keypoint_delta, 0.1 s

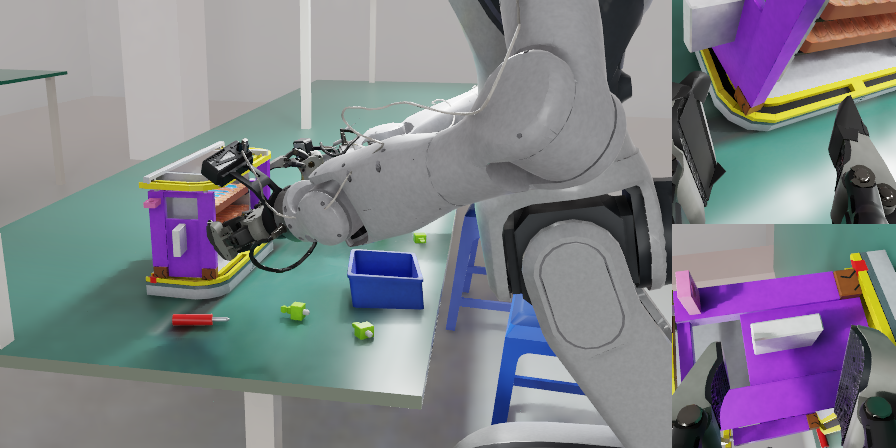R -129 346 1418, -96 22 -16, 22 98 3, 58. L -153 330 1074, -67 34 66, 58 -31 75, 58. Camera 452, 0 29 96, 100 0 0

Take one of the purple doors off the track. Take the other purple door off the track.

R500501501501505502499496502 L494507485480462497510519502
